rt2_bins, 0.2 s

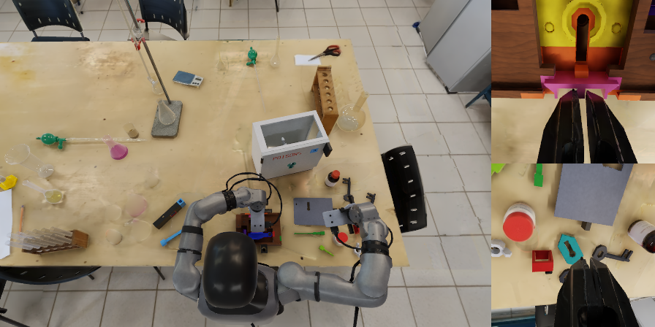R 221 -347 166, 26 -2 -97, 95 21 25, 2. L 258 -55 46, -1 -1 -100, -3 100 -1, 5. Camera -12 -25 1024, 44 1 -90, 0 -100 -1

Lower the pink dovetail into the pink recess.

0 128 128 128 128 128 128 252 128 128 125 128 128 128 255
